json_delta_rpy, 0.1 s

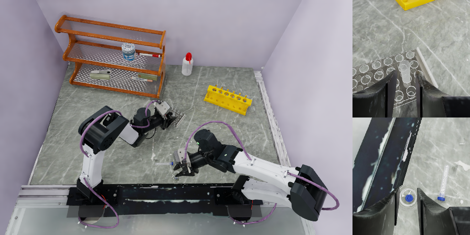R 74 -34 103, -24 85 -47, 96 28 1, 24. L 367 -23 53, 58 -80 -14, -81 -58 0, 25. Camera -172 18 948, 51 -5 -86, -1 -100 6

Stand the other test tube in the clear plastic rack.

{"right": {"position": {"x": -1.3, "y": -3.1, "z": 3.5}, "rotation": {"roll": -0.9, "pitch": 0.7, "yaw": 0.0}, "grip": 0.26}, "left": {"position": {"x": -3.2, "y": 3.8, "z": 2.5}, "rotation": {"roll": -0.1, "pitch": -0.2, "yaw": 0.0}}}
